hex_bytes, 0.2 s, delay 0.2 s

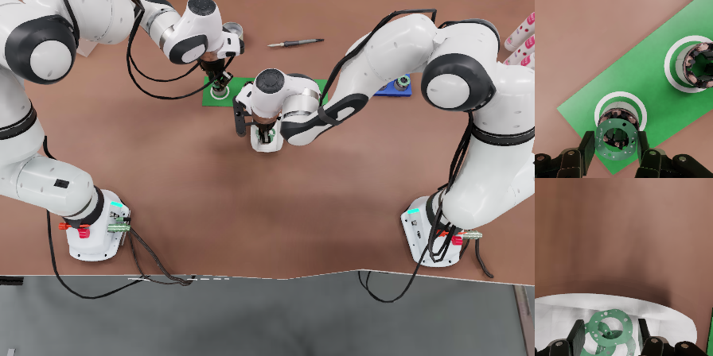R -6 1113 521, -9 99 7, -15 -8 99, 53. L -161 1073 691, -1 100 3, 78 3 -63, 40. Camera 1142, 1 95 31, 100 -1 0

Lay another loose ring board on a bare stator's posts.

8068037FD8008008005F58047FE800800800800A7D
